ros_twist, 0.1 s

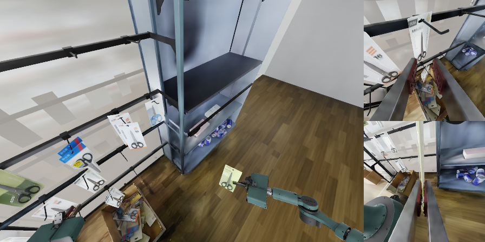R 516 -288 667, 41 78 -46, 82 -54 -20, 2. L 394 488 703, 83 17 -53, 21 -98 1, 21. Base. Camera 304 0 1383, 68 0 -73, 0 -100 0

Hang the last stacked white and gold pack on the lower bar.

right_twist: {linear: {x: 0.000, y: 0.000, z: 0.000}, angular: {x: 0.00, y: 0.00, z: 0.00}}
right_gripper: {position: 0.000}
left_twist: {linear: {x: 0.040, y: 0.040, z: 0.008}, angular: {x: 0.01, y: 0.10, z: 0.03}}
left_gripper: {position: 0.022}
cmd_vel: {linear: {x: 0.000, y: 0.000}, angular: {z: 0.00}}
